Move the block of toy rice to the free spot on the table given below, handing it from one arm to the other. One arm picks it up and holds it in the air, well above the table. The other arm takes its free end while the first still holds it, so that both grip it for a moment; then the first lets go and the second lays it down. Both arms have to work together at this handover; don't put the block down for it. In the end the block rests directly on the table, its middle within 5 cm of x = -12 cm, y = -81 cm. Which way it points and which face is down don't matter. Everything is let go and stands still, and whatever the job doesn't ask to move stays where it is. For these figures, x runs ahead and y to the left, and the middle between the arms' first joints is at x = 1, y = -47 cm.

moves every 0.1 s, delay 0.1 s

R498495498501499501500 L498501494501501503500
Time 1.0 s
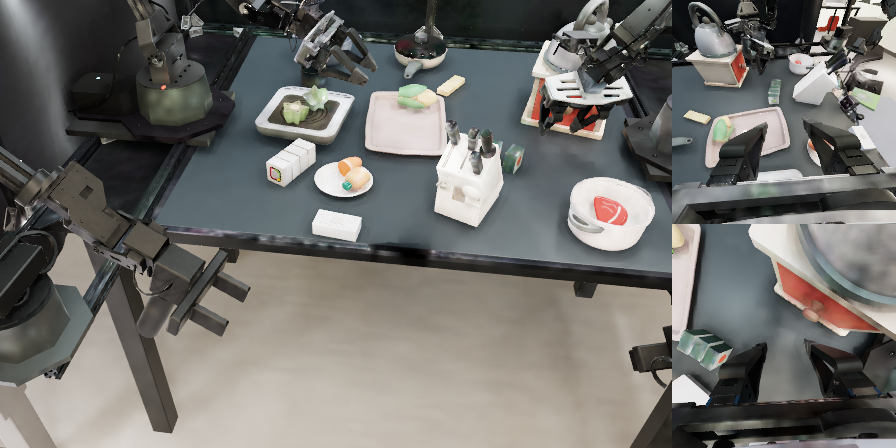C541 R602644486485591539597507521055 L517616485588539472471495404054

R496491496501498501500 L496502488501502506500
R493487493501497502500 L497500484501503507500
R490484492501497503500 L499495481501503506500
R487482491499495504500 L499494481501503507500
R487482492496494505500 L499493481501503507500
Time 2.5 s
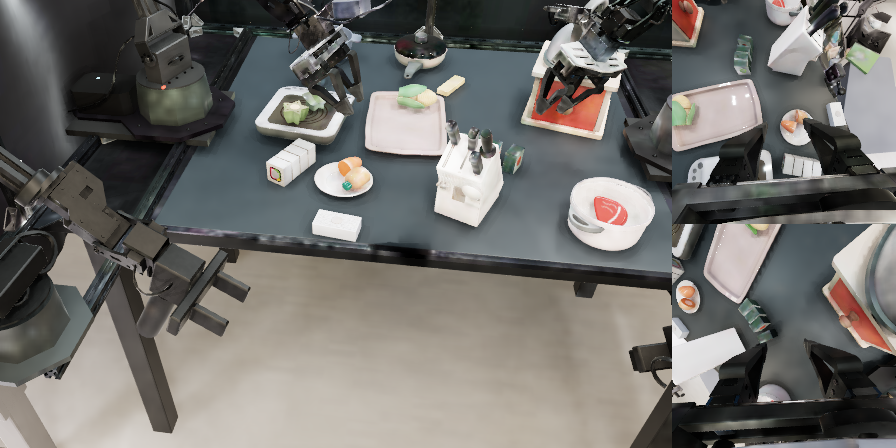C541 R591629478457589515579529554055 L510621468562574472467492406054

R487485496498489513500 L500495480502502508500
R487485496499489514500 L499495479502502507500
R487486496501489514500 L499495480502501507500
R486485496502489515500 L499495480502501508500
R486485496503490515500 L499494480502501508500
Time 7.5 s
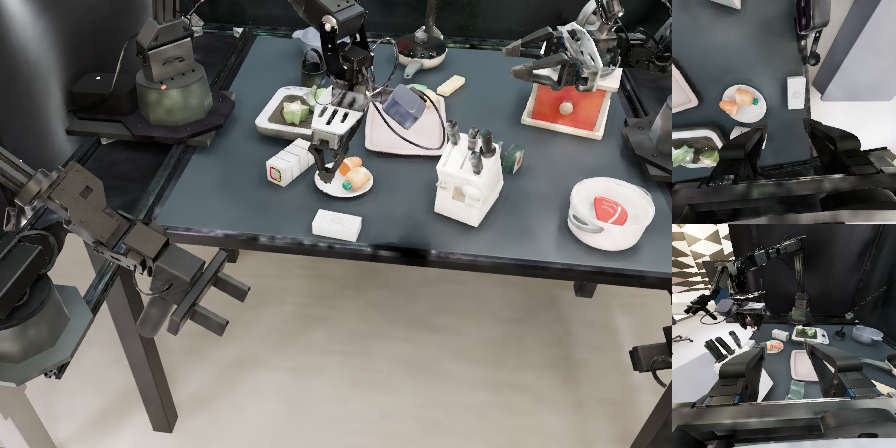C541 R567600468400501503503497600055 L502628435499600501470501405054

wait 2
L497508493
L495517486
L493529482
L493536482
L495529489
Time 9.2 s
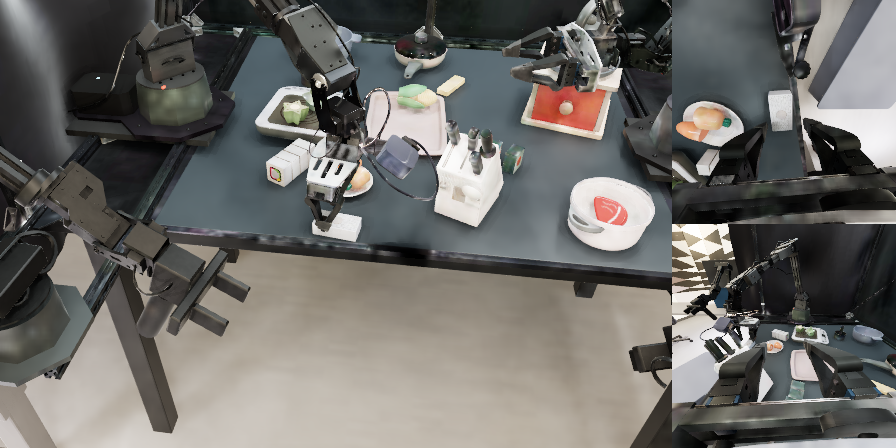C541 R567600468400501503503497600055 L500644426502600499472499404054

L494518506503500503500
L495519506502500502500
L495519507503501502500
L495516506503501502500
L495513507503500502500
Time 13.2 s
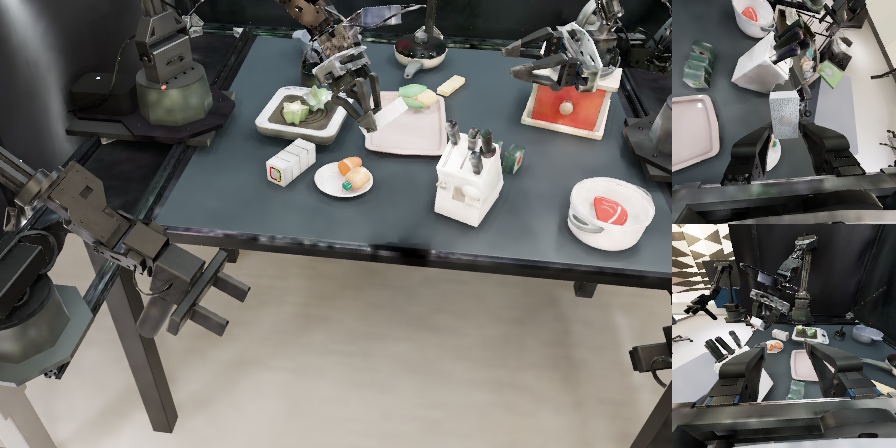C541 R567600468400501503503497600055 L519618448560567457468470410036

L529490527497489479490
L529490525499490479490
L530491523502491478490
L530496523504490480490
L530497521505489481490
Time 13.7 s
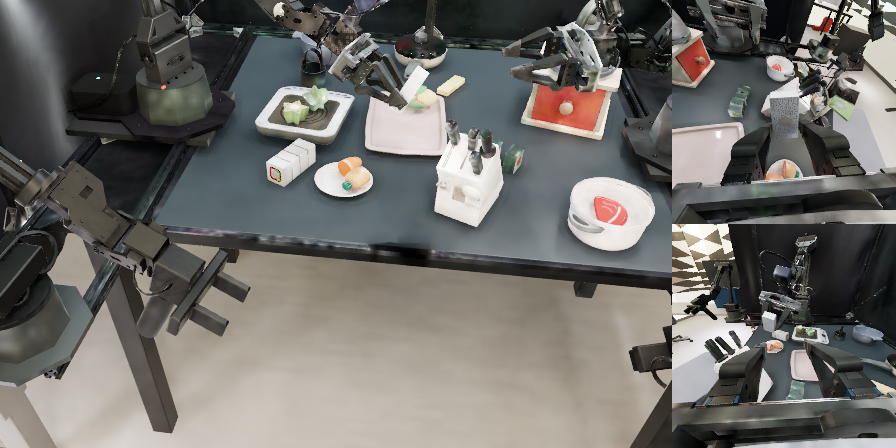C541 R567600468400501503503497600055 L531613459584542466473478406036

L531498521506488481490
L532499519507488482490
L532498516507488482490
L523497508504492488490
L522494504504493488490
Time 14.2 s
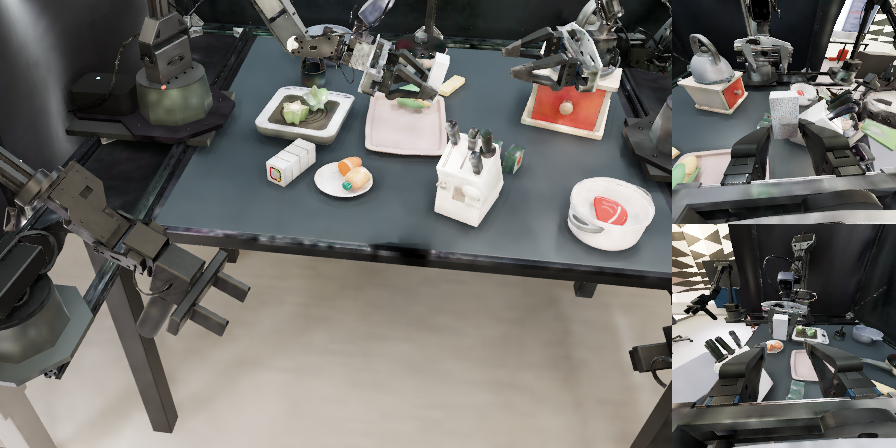C541 R567600468400501503503497600055 L543613467597520484485493401036

L523495503505494489490
L523495501504494489490
L518496500503496491490
L515497498502497493490
L513497497501498495490
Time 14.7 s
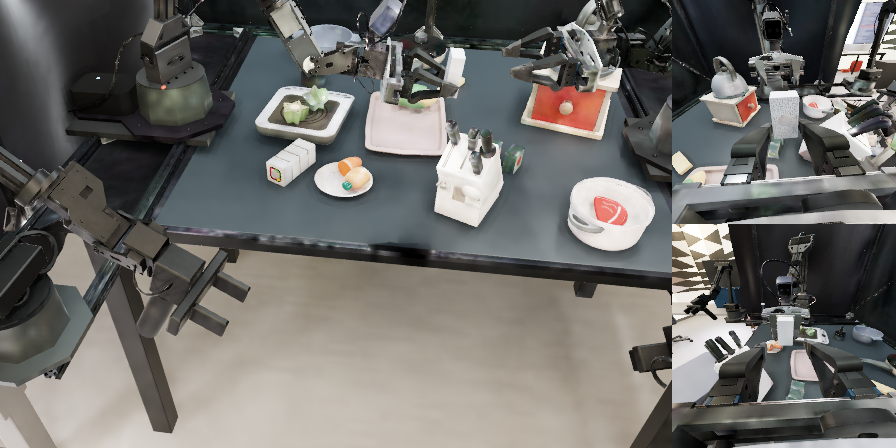C541 R567600468400501503503497600055 L550612470600507494494501400036

L513497497501498496490
L512498497501498497490
L512497496500499497490
L512497496500499497490
L510498497500499497490
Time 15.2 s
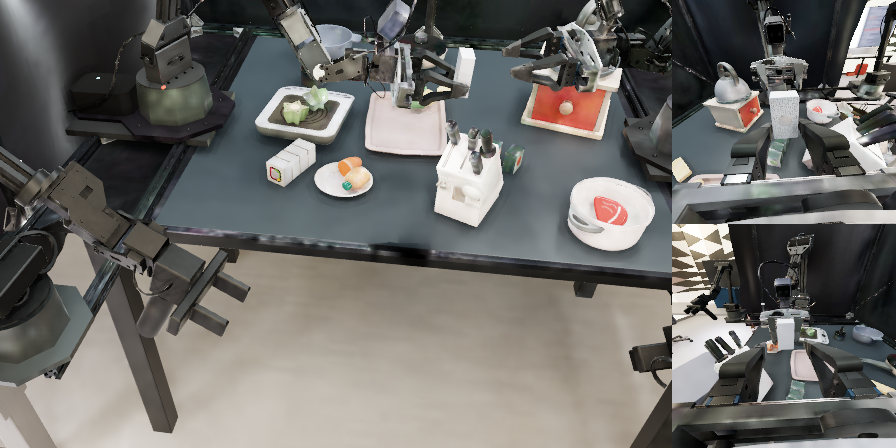C541 R567600468400501503503497600055 L554612470600503497497502400036

L507498498
L505497498
L504497498
L504497499
L504497498
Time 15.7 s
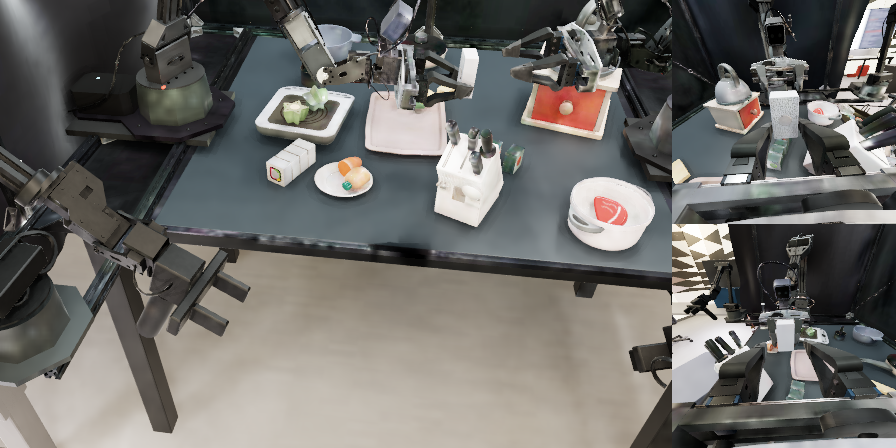C541 R567600468400501503503497600055 L556612469600502498498502400036

L503498498
L502499499
hold
hold
hold
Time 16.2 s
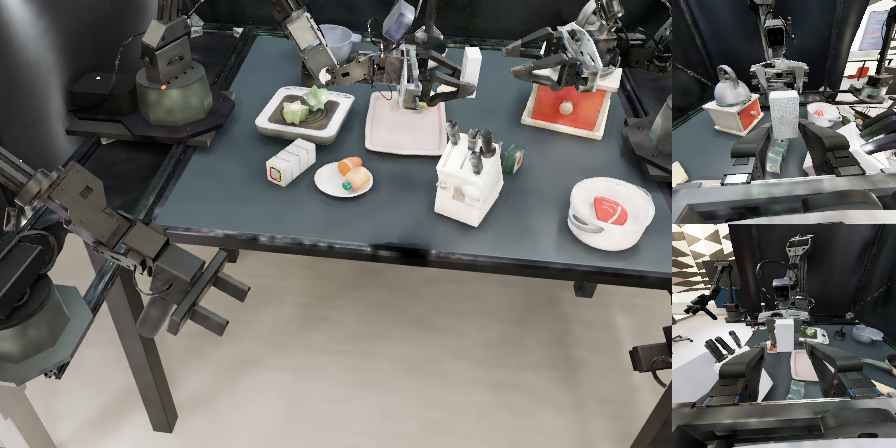C541 R567600468400501503503497600055 L557612469600501498498502400036

hold
L507501500
L514501500
L519503502
L520503503
L514501504
L512500502
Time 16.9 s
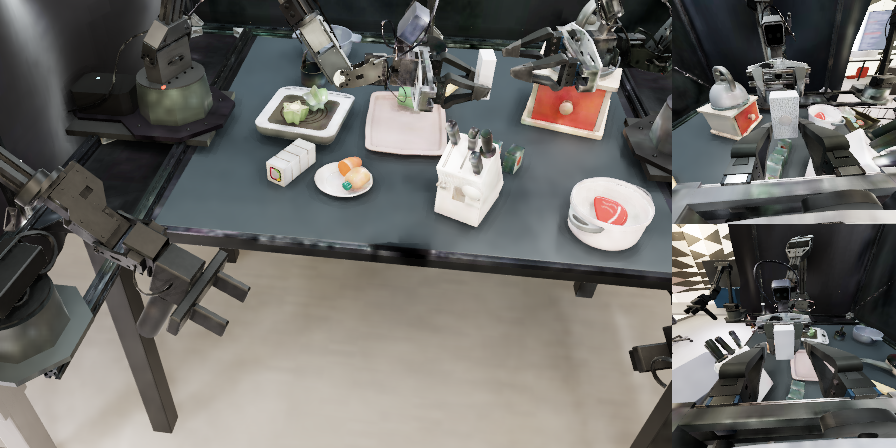C541 R567600468400501503503497600055 L563612469600501498498502400036

L511500501
L511500501
L510500501
L510499502
L509499501
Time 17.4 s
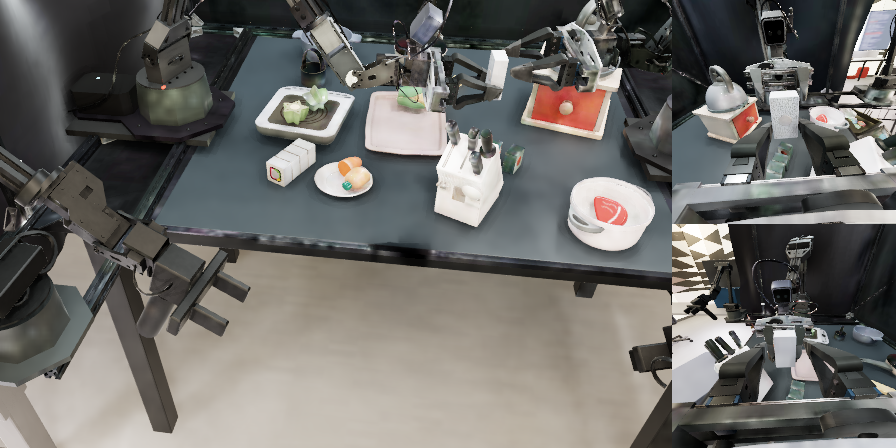C541 R567600468400501503503497600055 L567613469600501497497502400036

L509499502
L507500502
L504499502
L502498502
hold
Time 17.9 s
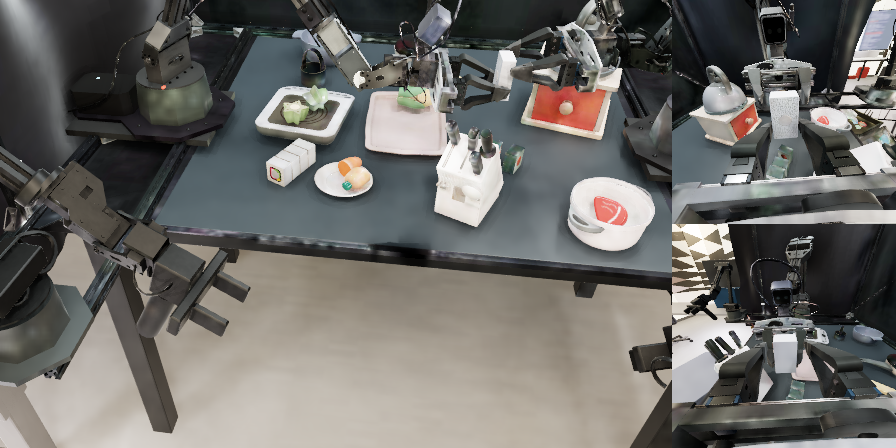C541 R567600468400501503503497600055 L570613469600501497497502400036

L501498501
L501497502
L501498502
L501498502
L500498501
hold
L500498500
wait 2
R500500500499500500460
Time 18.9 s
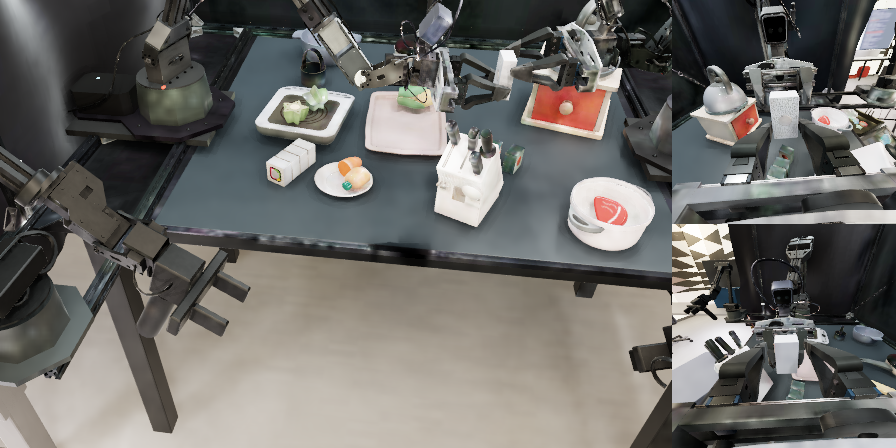C541 R567600468400501503503497600055 L570613469600501498498502400036

R500500500500500500460
R500499500500500500460
R500500500500500500465
R500500500500500500466
R500500499500500500466
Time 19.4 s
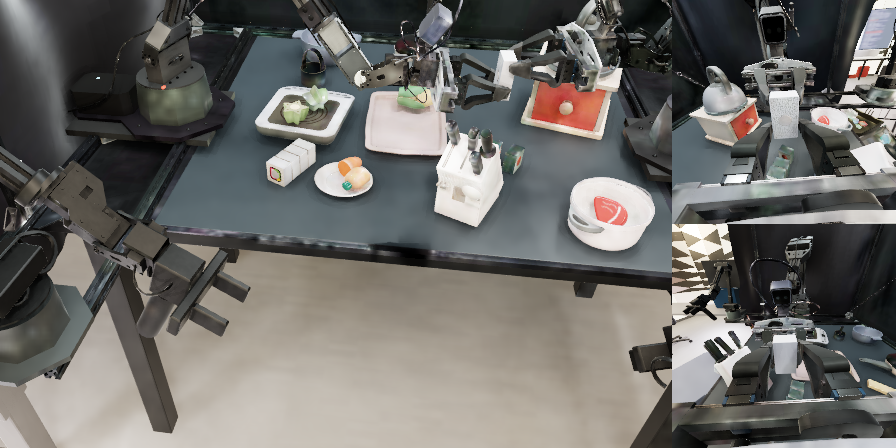C541 R567600468400501503503497600035 L570613469600501497497503400036

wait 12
L500499500500500500519
L500499500500500500519
L500500501500500500516
L499500497
L498501495
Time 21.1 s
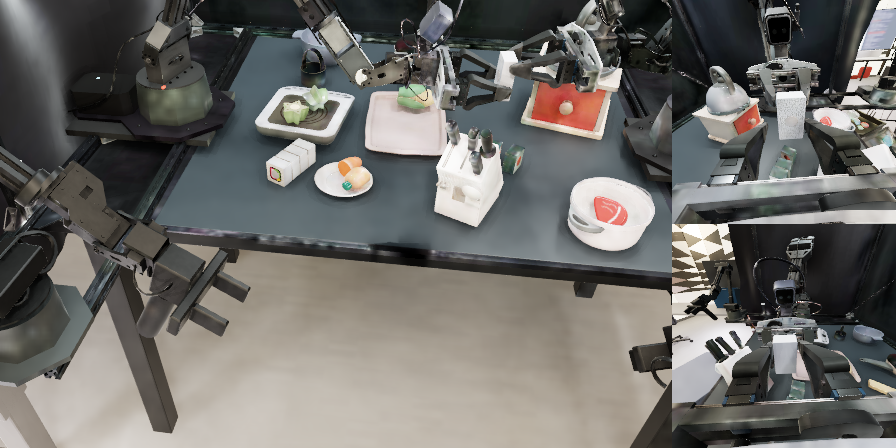C541 R567600468400501503503497600035 L571613470600501499499502400053

L499500495
L499501496
R503501500500499499490 L493502496
R507503498500498497490 L487501496
R509503498500498496490 L483502497
R511505498501497495490 L482504499
R512507497501497493490 L481504500
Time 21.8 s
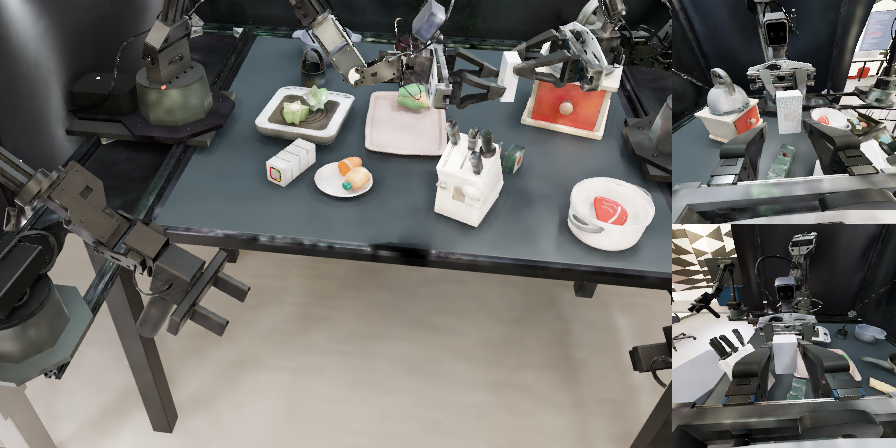C541 R569600467400504500500497600035 L567611469600500498498503400053

R511506498501497493490 L481506499
R511507498501497492490 L481504500
R511508497501497491490 L481506500
R511508498502497491490 L481506500
R511508498501497492490 L481507500
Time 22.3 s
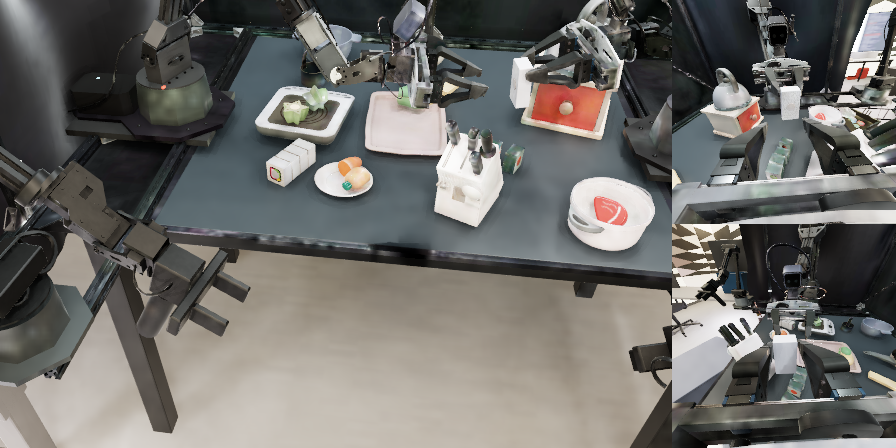C541 R573602465401515495494496600035 L560611470600500498498502400053

R511507498502497492490 L481506500
R510506499502497492490 L481507500
R512508498502496490490 L487506500
R513507498503496490490 L493507500
R512505497504495490490 L496507501
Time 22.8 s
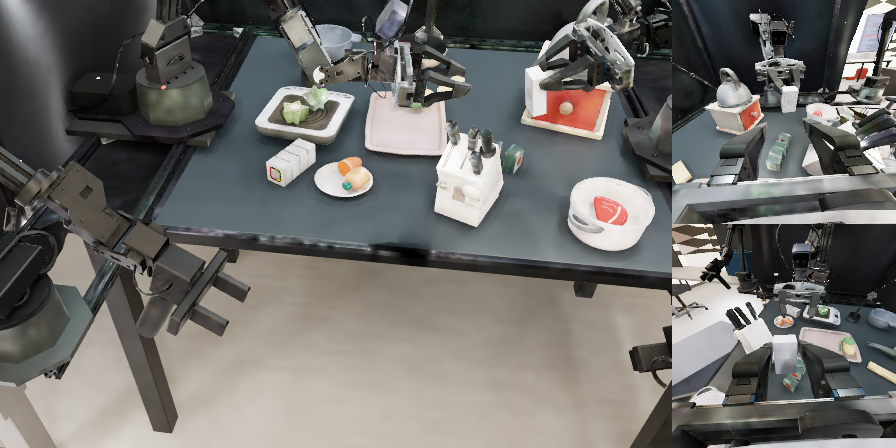C541 R578605463405528489487494599035 L554610469600500498498502400053

R512504495504495490490 L497507502
R511502496504495490490 L497507501
R512502496504495490490 L498506501
R512502496504496490490 L498504499
R512502496505496490490 L499504500
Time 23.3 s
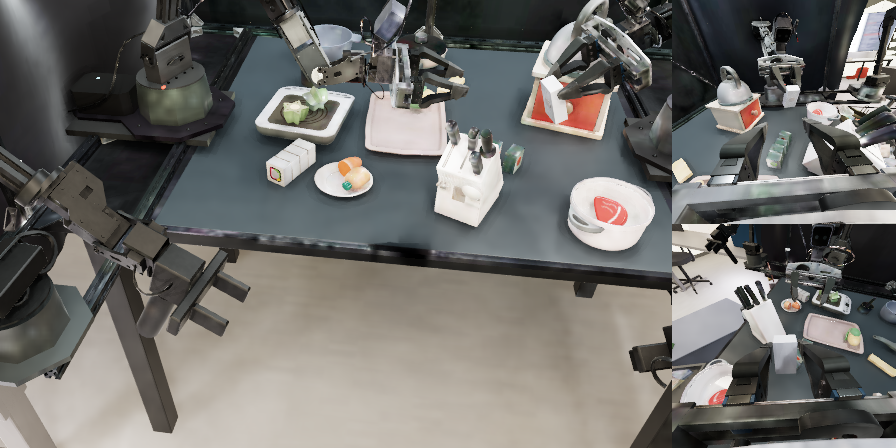C541 R584608460412543483477491597035 L554611470600500498498502400053

R511502496506495490490 L499502500
R512502495506494490490 L500503500
R512502494506493490490 L500502500
R512501494506493490490 L500502500
R512501493505493490490
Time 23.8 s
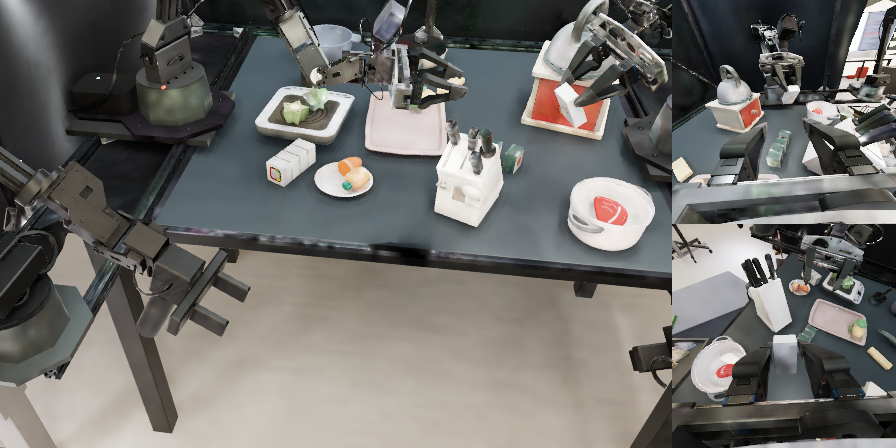C541 R590612458422559480467487594035 L553612470600501498498502400053

R512501493505492490490
R512502493506492491490
R513502493505492490490
R513503492506491490490
R512503493506492490490
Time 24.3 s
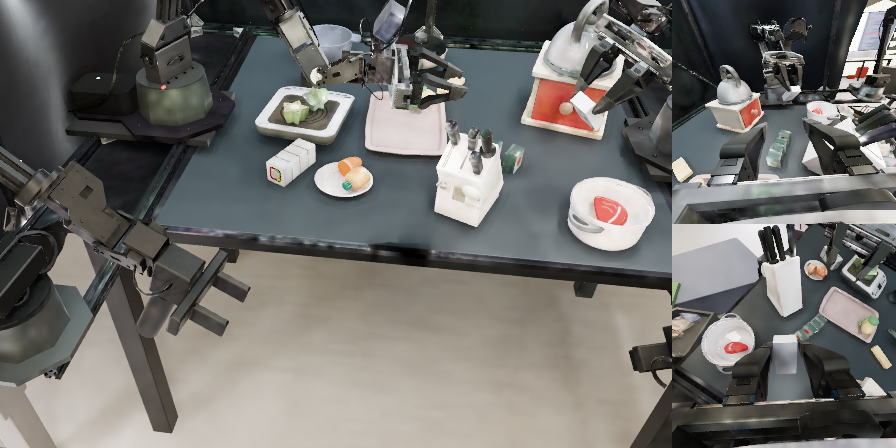C541 R597614455434572478454485587035 L553612470600501498498502400053

R512503493506491490490
R513505493506491490490
R513504494506491490490
R512504493506491490490
R512505493506490490490
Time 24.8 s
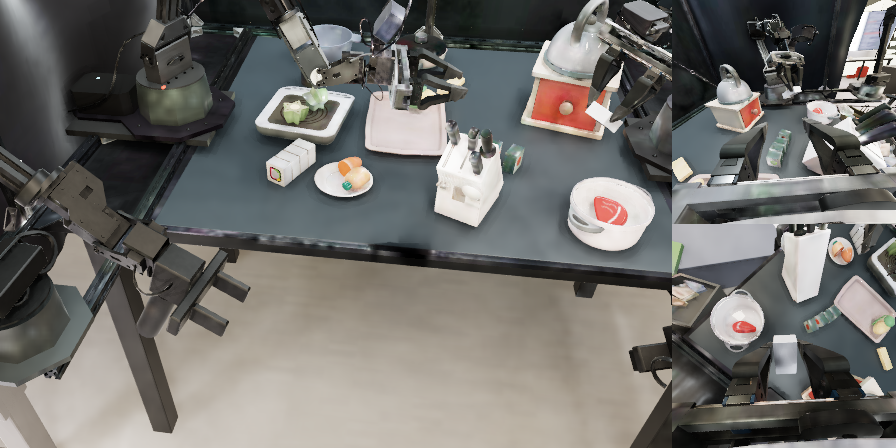C541 R603617453449583478441485579035 L553612470600501498498502400053

R512505493507490490490
R513505494507490490490
R512505493507489491490
R512507494507489490490
R512507494507490490490
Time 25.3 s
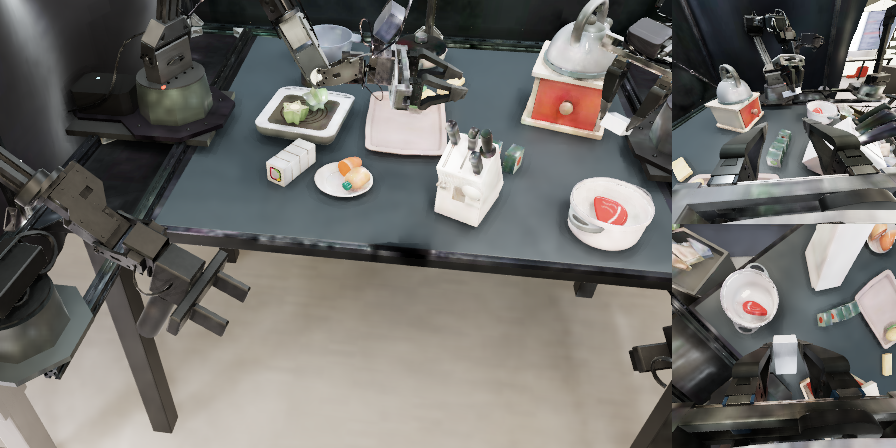C541 R609621450465592481427487567035 L553612470600501498498502400053

R511507494507489491490
R511506494507489492490
R507503496505493494490
R506503496504493495490
R506505496505493494490
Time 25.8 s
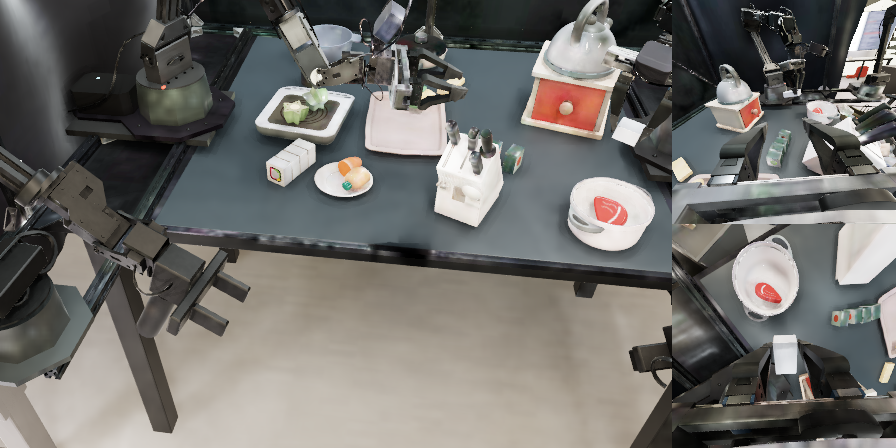C541 R614625449479597486417490555035 L553612470600501498498502400053

R506505496505493494490
R505504496504493495490
R505504497504493495490
R504504497504494495490
R504503497504495496490
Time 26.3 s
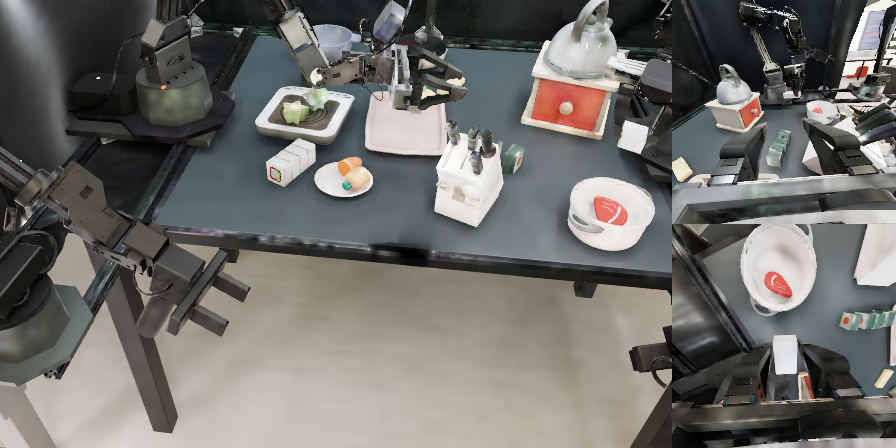C541 R617628448489599492411494545035 L553612470600501498498502400053

R503502497503495497490
R503502497503495497490
R503503497503496497490
R502502497502496497490
R502502497502497497490
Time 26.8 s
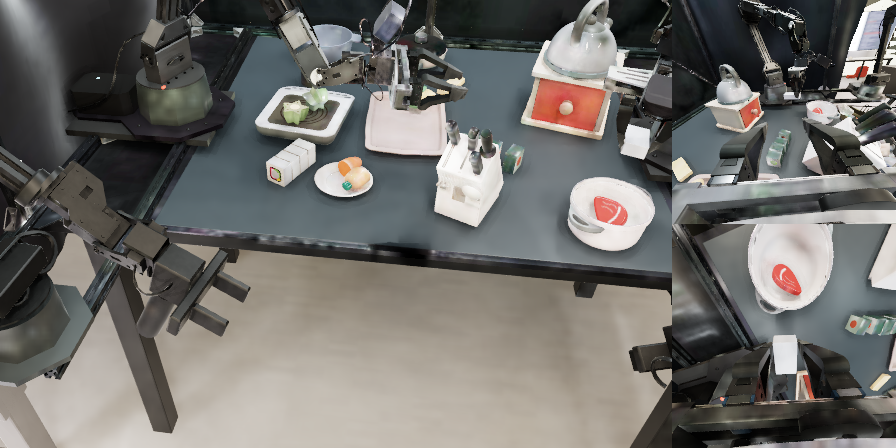C541 R619631447494600496408496539035 L553612470600501498498502400053

R502501497502497498490
R501500497501497498490
R501500498
R501501498501499499490
R501502498501499499490
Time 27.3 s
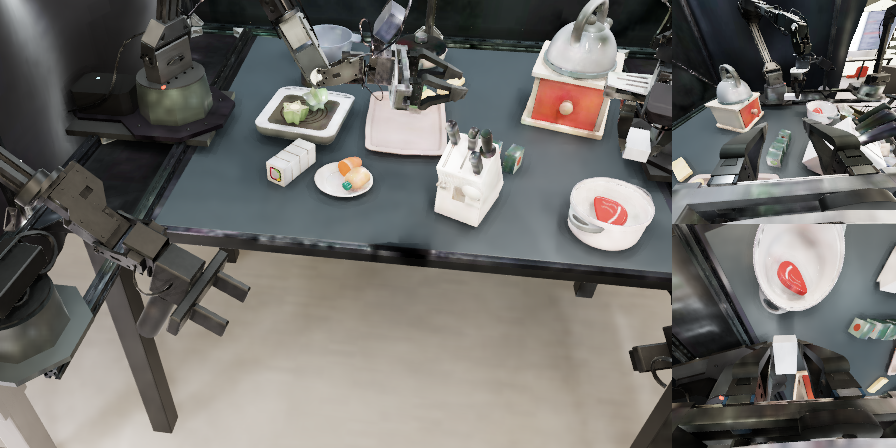C541 R620632447497600499406497535035 L553612470600501498498502400053

R502502498501498498490
R502502498
R502503499501498498490
R502503498
R503503498501498498490
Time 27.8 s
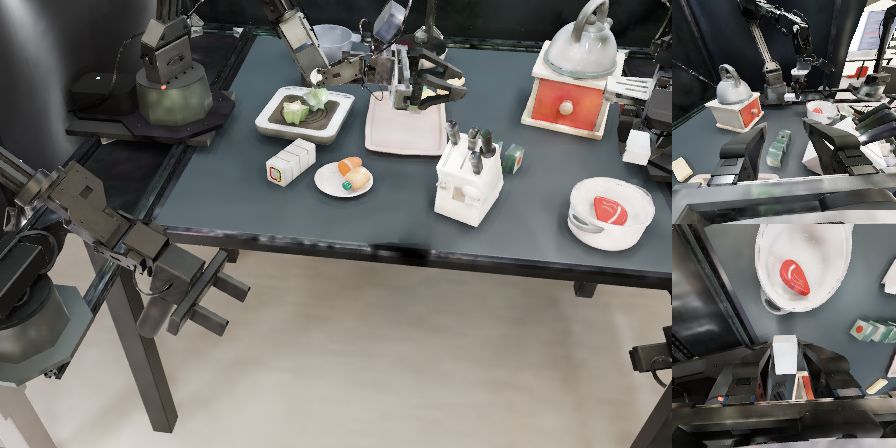C541 R620633447498600500406498533035 L553612470600501498498502400053

R502501498
R502501499
hold
hold
hold
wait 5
